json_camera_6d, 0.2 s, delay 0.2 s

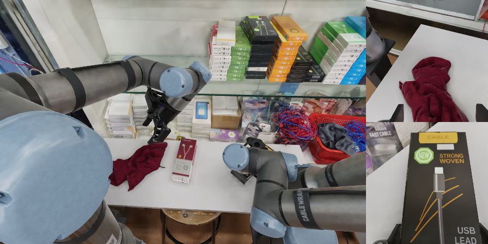R 275 189 826, 41 30 86, 66 56 -50, 88. L -136 47 736, -62 66 43, -32 -71 63, 88. Camera 773, -2 -66 -75
{"right": {"position": [0.275, 0.189, 0.826], "rotation": [0.634, -0.772, -0.033, 0.657, 0.561, -0.503], "gripper": 0.088}, "left": {"position": [-0.136, 0.047, 0.736], "rotation": [-0.713, -0.254, -0.654, -0.321, -0.711, 0.626], "gripper": 0.088}}

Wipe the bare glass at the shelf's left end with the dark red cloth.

{"right": {"position": [0.275, 0.189, 0.826], "rotation": [0.634, -0.772, -0.033, 0.657, 0.561, -0.503], "gripper": 0.088}, "left": {"position": [-0.184, 0.139, 0.820], "rotation": [-0.674, -0.177, -0.717, -0.453, -0.667, 0.591], "gripper": 0.087}}
